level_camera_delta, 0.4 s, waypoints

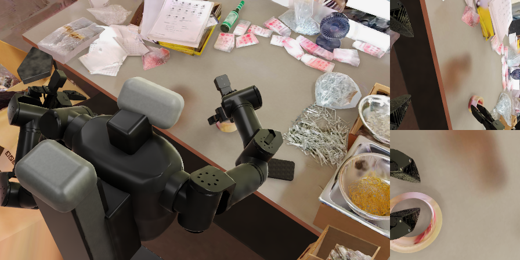R 92 1478 1270, -22 85 47, 91 0 42, 44. L -379 1355 1226, 70 58 42, 53 -1 -85, 92. Camera 1517, 0 77 64, 100 0 0

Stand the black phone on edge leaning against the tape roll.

R510465484500500500505
